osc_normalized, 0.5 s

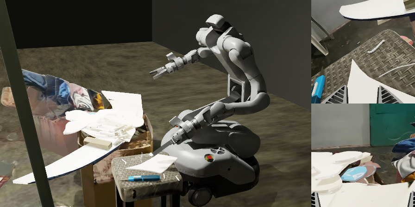R 291 -381 272, 91 -14 -39, -15 -99 -1, 119. L 538 353 66, 84 -7 -53, -35 -82 -45, 39. Camera 1025 1686 854, -32 -88 -34, -94 34 0

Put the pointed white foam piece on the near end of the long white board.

[-0.161, -0.384, 0.146, -0.006, 0.016, -0.111, -0.99, -0.360, -0.013, 0.001, 0.444, -0.275, -0.185, 0.34]
